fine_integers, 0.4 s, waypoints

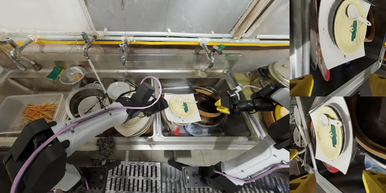R 328 -412 77, 22 75 -62, -11 -61 -78, 56. L 311 -86 91, 18 -70 -69, 14 -68 72, 65. Camera 106 0 618, 47 0 -88, 0 -100 0
32756,-41152,7714,-22311,2444,-1959,5649,31065,-8555,9070,23255,2512,1391,6550

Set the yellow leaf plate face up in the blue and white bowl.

32773,-41145,7734,-22326,2429,-1977,5672,31870,-7437,10837,23149,2732,1962,6560
